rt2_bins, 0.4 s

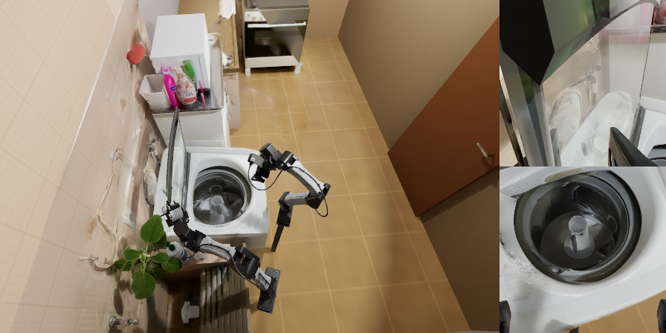R 213 -272 778, 61 0 -79, 1 -100 0, 98. L 554 34 803, 72 -69 1, -69 -72 -9, 34. Camera 59 395 1939, 14 -50 -85, -96 -27 0

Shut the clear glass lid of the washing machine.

0 128 128 128 128 128 128 1 84 122 113 162 97 98 224
